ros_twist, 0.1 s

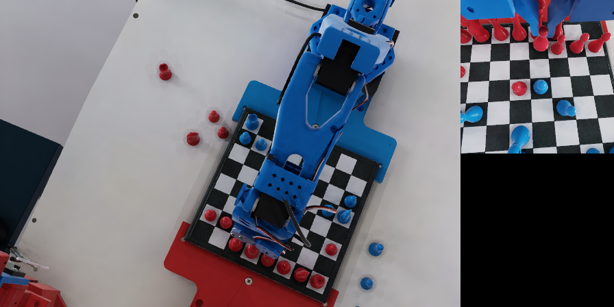R 244 -4 57, 3 1 -100, -11 -99 -1, 4. Camera 335 -12 725, -24 -10 -97, -40 92 0

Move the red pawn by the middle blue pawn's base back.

twist: {linear: {x: 0.006, y: 0.001, z: -0.030}, angular: {x: 0.00, y: 0.08, z: 0.09}}
gripper: {position: 0.000}
